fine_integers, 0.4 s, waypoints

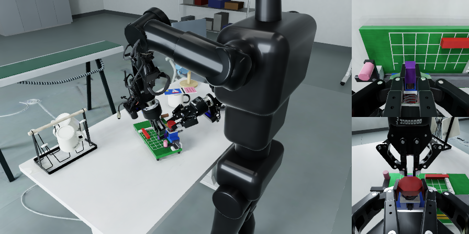R 304 58 105, 42 82 -38, 89 -45 2, 43. L 327 104 69, -10 -23 -97, 90 -44 2, 16. Camera -257 801 704, 50 -69 -52, -81 -59 0
30386,5761,10507,-18843,-11770,-12734,4269,32697,10437,6911,25314,15703,-3105,1611

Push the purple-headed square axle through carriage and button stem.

30401,5759,10514,-18844,-11770,-12733,0,32290,9779,6977,25260,15749,-3214,0
